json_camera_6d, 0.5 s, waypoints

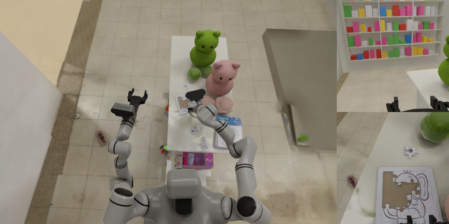R 148 -23 1178, -8 -7 99, 97 -24 6, 33. L -152 -104 1037, 17 -77 62, 98 17 -5, 62. Camera 1119, 0 -40 -92
{"right": {"position": [0.148, -0.023, 1.178], "rotation": [-0.239, -0.967, -0.087, 0.968, -0.244, 0.057], "gripper": 0.033}, "left": {"position": [-0.152, -0.104, 1.037], "rotation": [0.062, -0.615, -0.786, 0.984, 0.168, -0.054], "gripper": 0.062}}

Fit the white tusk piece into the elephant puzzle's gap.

{"right": {"position": [0.152, -0.017, 1.173], "rotation": [-0.234, -0.968, -0.090, 0.969, -0.239, 0.055], "gripper": 0.033}, "left": {"position": [-0.152, -0.104, 1.037], "rotation": [0.062, -0.615, -0.786, 0.984, 0.168, -0.054], "gripper": 0.062}}
